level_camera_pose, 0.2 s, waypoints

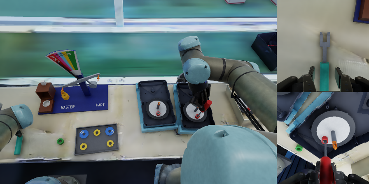R 319 652 336, 41 83 -38, 68 0 74, 22. L -531 746 222, 0 100 0, 98 0 22, 43. Camera 799, 3 85 53, 100 -4 0
R580663334541583462568500574022 L367687305500600500598500522043

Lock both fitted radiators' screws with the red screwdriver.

R580663334528583451587500550000 L367687305500600500598500522042
